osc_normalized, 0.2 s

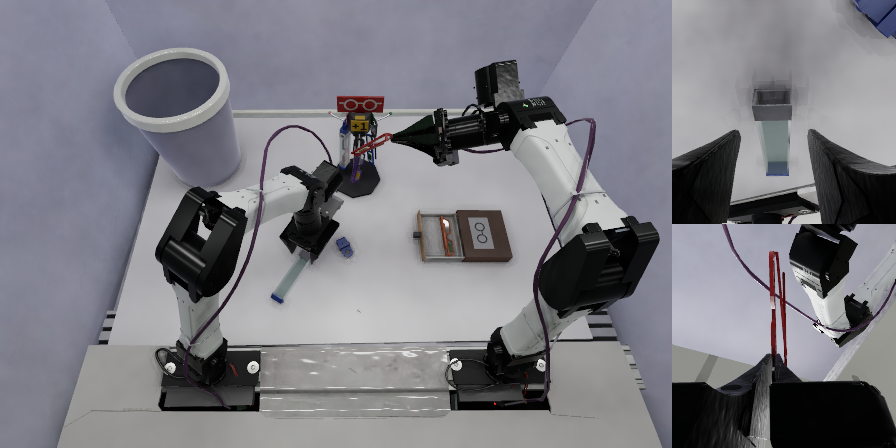R 337 -71 359, 7 94 -33, -91 -8 -40, 3. L 262 117 40, 2 -2 -100, -51 -86 0, 54. Camera -112 42 851, 49 0 -87, -1 -100 0

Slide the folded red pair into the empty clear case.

[0.000, 0.000, 0.000, 0.000, 0.000, 0.000, 1.00, -0.001, -0.002, -0.025, 0.000, 0.000, 0.000, -0.25]
